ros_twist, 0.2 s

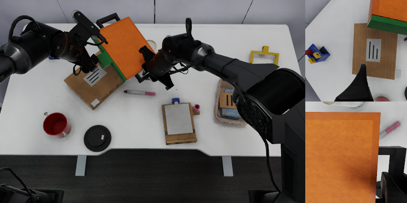R 384 23 187, 17 36 -92, -72 -59 -36, 11. L 407 213 266, 44 -4 -90, -61 -75 -26, 65. Camera 10 -2 857, 39 2 -92, 1 -100 -1

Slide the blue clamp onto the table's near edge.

right_twist: {linear: {x: 0.000, y: 0.000, z: 0.000}, angular: {x: 0.00, y: 0.00, z: 0.00}}
right_gripper: {position: 0.000}
left_twist: {linear: {x: 0.073, y: 0.105, z: -0.070}, angular: {x: -0.09, y: 0.17, z: 0.44}}
left_gripper: {position: 0.066}
